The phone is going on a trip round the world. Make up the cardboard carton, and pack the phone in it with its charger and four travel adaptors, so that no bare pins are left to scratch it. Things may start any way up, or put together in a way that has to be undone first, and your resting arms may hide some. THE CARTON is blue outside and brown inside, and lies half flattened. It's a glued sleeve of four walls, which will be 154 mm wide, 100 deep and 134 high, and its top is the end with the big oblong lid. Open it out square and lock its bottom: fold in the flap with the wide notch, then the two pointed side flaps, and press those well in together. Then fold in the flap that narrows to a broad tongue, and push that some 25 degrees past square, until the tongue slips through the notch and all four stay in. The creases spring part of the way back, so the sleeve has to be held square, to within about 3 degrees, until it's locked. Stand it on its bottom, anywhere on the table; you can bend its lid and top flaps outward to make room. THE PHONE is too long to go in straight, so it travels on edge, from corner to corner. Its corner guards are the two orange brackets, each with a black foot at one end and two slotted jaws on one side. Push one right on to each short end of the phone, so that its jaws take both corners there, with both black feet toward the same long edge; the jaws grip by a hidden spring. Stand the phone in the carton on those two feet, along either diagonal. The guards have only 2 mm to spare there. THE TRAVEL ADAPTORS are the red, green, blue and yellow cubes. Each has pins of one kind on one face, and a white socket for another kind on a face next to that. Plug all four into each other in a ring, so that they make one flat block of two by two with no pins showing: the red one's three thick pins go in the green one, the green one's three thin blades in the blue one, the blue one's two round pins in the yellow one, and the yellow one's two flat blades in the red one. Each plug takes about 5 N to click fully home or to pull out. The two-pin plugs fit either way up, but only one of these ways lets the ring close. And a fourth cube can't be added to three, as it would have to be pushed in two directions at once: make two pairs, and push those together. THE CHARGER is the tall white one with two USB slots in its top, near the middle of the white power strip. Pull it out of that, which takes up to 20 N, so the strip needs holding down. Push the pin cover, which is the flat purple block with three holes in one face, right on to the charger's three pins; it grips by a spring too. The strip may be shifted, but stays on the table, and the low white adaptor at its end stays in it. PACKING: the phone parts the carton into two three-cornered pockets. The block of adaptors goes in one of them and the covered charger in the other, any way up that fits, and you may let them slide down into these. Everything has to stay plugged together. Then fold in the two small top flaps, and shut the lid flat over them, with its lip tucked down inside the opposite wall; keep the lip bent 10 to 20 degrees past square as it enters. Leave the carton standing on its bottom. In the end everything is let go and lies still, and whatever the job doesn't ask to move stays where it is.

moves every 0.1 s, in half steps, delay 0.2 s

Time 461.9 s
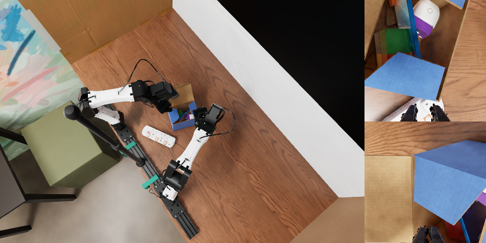C572 R524785358477574564527568432000 L491780360550586493552463423005

R480536446465518480500 L515456548485520494507
R484544447464518479500 L517458552486522492518
R484546447465518477500 L517462555485524489518
R487546446465520477500 L519464558487524488508
R491556451465520477500 L520474564487524488517
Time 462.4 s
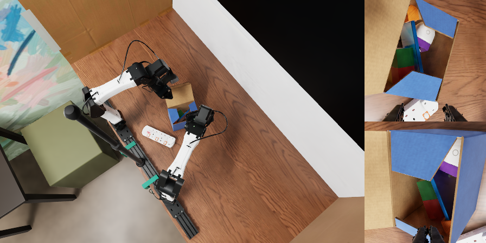C572 R518783349489584554530554422000 L491768371552584486549457424025

R497564460466520475500 L521480567487524488517
R499572464466520475500 L521488570487524488508
R502562470472518480500 L523508571486522485515
R506548477478514486500 L523524574487522483515
R507538483484512491500 L519536568486520485507
